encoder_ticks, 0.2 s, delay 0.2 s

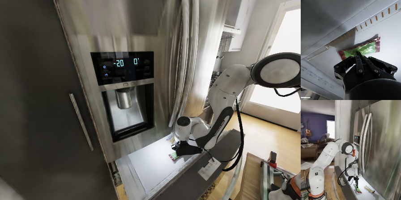R joints -7 32 11 -130 -55 159 93, 516 41 -159, 11 -21 -97, 63 77 -9, 0. Camera 265 549 514, 67 -61 -41, -68 -73 -3
1971,2410,2169,564,1425,3855,3104,0

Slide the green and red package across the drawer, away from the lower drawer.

1908,2403,2139,530,1407,3901,3035,0
